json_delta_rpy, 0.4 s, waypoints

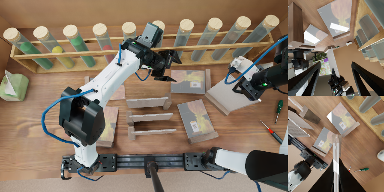R 253 -306 258, 11 17 -98, 69 -72 -5, 6. L 351 -106 206, -8 -78 -62, 91 -31 28, 72. Camera 62 27 786, 31 -1 -95, -2 -100 0

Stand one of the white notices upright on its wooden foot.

{"right": {"position": {"x": -15.0, "y": -55.0, "z": -11.3}, "rotation": {"roll": -0.7, "pitch": 0.3, "yaw": -10.2}, "grip": 0.00}, "left": {"position": {"x": -11.0, "y": 0.0, "z": 11.3}, "rotation": {"roll": -0.7, "pitch": -5.8, "yaw": 1.3}}}
